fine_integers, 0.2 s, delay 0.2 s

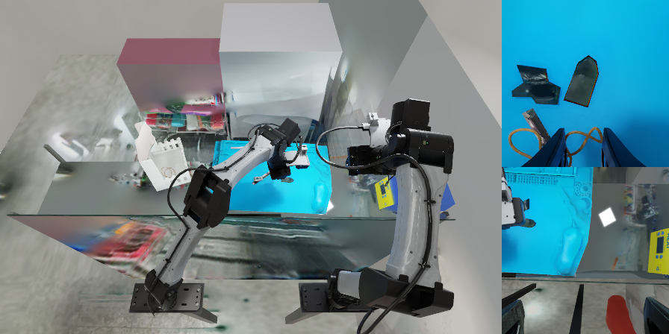R 275 -289 306, 46 2 -89, 3 -100 -1, 80. L 390 -107 66, 11 -23 -97, -98 -17 -7, 25. Camera -104 0 886, 54 0 -84, 0 -100 0
27510,-28933,30566,-30362,-446,-7463,7981,38986,-10653,6613,22920,-19535,3617,2520

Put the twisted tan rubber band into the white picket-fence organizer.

27514,-28924,30570,-30353,-473,-7483,7963,39331,-6783,7778,23417,-19704,2659,2142
